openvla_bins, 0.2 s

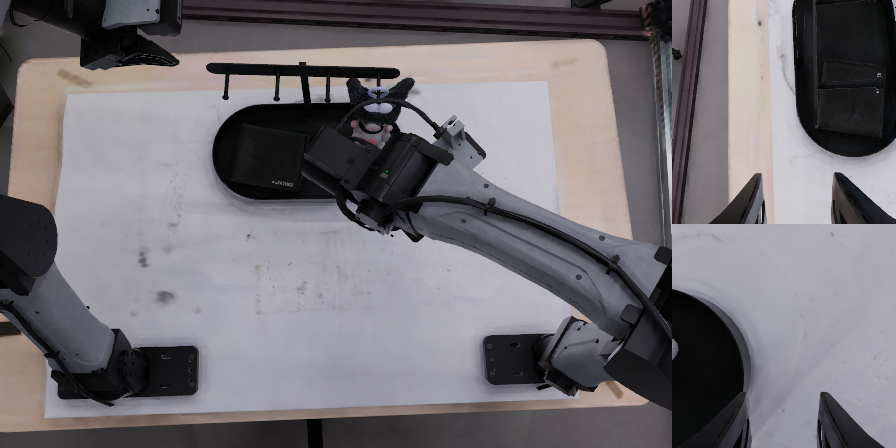R 107 -46 704, 28 -13 95, 67 73 -9, 35. L -202 -215 625, 58 8 81, 0 99 -10, 35. Camera 799, 0 -19 -98

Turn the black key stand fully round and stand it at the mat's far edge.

133 133 122 129 126 128 92 117 127 126 137 127 129 93
